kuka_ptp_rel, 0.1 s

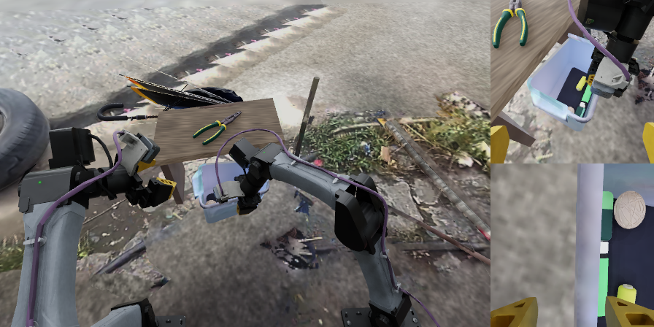R joints 43 127 112 -59 -20 -65, 323 66 102, -5 42 -91, 94 32 10, 39. L joints 11 67 81 -66 47 43, 273 237 335, 54 -65 -54, -76 -65 1, 84. Camera -99 51 817, 63 -2 -77, -4 -100 0

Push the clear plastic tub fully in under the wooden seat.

R: PTP_REL {A1 0.14, A2 -0.69, A3 3.07, A4 -3.01, A5 0.03, A6 0.71}
R: GRIP(40.5)
L: GRIP(84.5)
